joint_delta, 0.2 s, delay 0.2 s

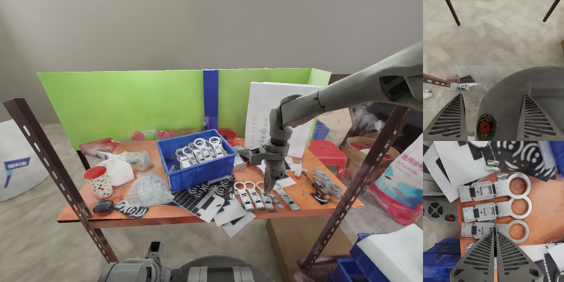R joints 38 -29 -138 -81 48 -29 50, 414 -212 31, 1 1 -100, 100 3 1, 1. L joints 95 -1 1 -114 1 65 0, 215 224 -228, 41 0 -91, 0 -100 0, 119. Base. Camera -121 24 588, 86 1 -50, 0 -100 -1

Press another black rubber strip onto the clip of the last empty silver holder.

R512497500494500500508512 B500500500
